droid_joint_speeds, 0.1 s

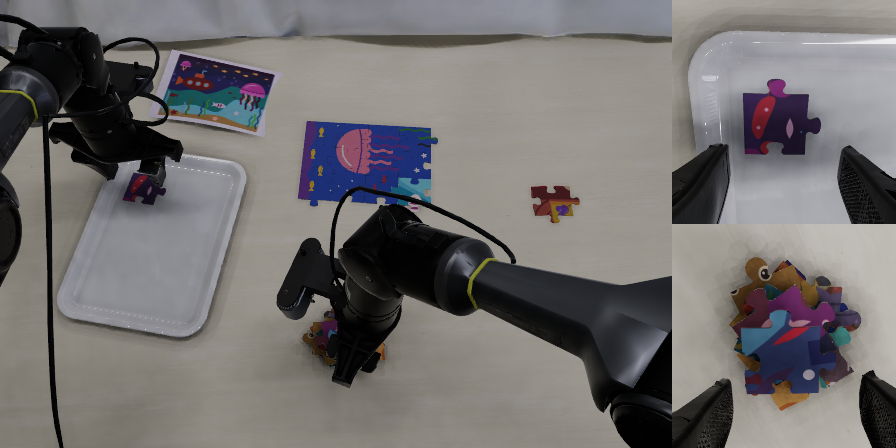R joints 29 110 -69 1 51 -20, 234 -29 61, 1 4 -100, 93 -36 0, 65. L joints -4 129 -100 -4 65 9, 450 270 56, 2 -3 -100, -18 -98 3, 62. Camera 4 -1 754, 47 0 -88, 1 -100 0

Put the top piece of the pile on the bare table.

[-0.04, 0.04, 0.03, 0.00, -0.08, -0.05, 0.35, 0.01, -0.03, 0.05, -0.06, -0.05, 0.07, 0.38]
